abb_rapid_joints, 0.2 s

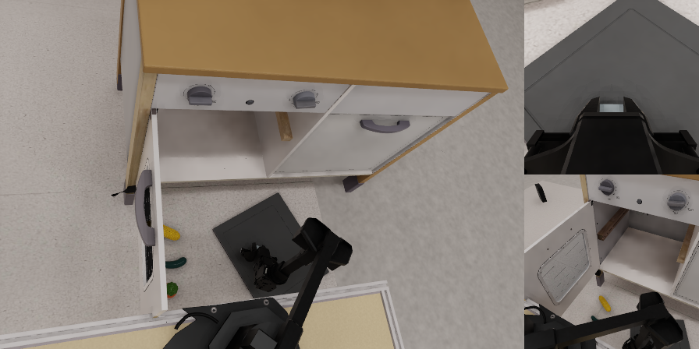R joints -43 104 -5 -19 -53 -4, 252 -175 29, 65 -26 -71, -36 -93 0, 21. Camera 40 242 1112, 35 -37 -86, -16 -93 34
MoveAbsJ [-42.8,103.6,-5.3,-19.0,-53.3,-4.1], vmax, fine, tool0;
g_MoveTo 21.1;

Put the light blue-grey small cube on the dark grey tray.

MoveAbsJ [-43.4,103.8,-6.7,-19.5,-53.0,-3.6], vmax, fine, tool0;
g_MoveTo 46.2;
